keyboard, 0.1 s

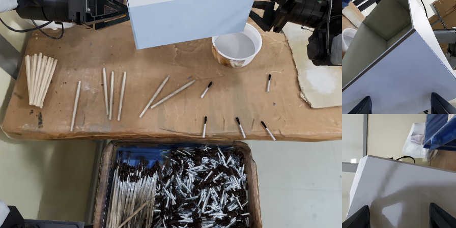R 157 369 423, -95 -7 30, -3 99 14, 59. L -104 359 374, 99 12 -2, 9 -81 -58, 58. Camera 553, -2 92 39, 100 2 0

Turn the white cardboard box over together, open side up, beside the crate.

R> a5 f1 s2 i2 q1 L> a5 f2 i2 e1
